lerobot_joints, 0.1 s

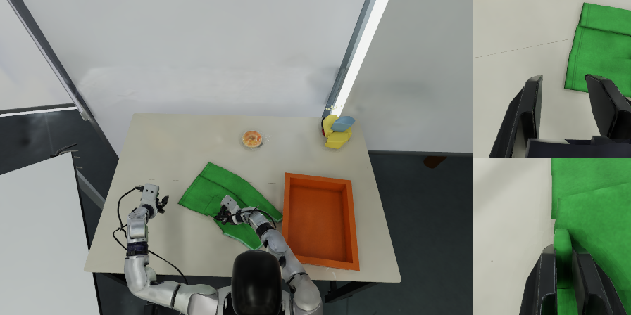R joints -81 8 66 81 63 17 42, 346 145 23, 15 83 -53, 86 -38 -35, 12. L joints -36 84 -10 20 -61 45 -33, 365 348 153, 79 -20 -58, -24 -97 1, 35. Camera -82 47 1122, 55 2 -84, 5 -100 0
{"right_j1.pos": -81.3, "right_j2.pos": 7.7, "right_j3.pos": 65.7, "right_j4.pos": 81.4, "right_j5.pos": 63.3, "right_j6.pos": 16.9, "right_j7.pos": 42.2, "right_grip.pos": 14, "left_j1.pos": -36.1, "left_j2.pos": 83.9, "left_j3.pos": -10.5, "left_j4.pos": 20.4, "left_j5.pos": -61.4, "left_j6.pos": 45.4, "left_j7.pos": -32.9, "left_grip.pos": 43}

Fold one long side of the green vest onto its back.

{"right_j1.pos": -81.7, "right_j2.pos": 8.0, "right_j3.pos": 66.6, "right_j4.pos": 82.2, "right_j5.pos": 64.3, "right_j6.pos": 16.0, "right_j7.pos": 42.6, "right_grip.pos": 0, "left_j1.pos": -36.1, "left_j2.pos": 83.9, "left_j3.pos": -10.5, "left_j4.pos": 20.4, "left_j5.pos": -61.4, "left_j6.pos": 45.4, "left_j7.pos": -32.9, "left_grip.pos": 43}
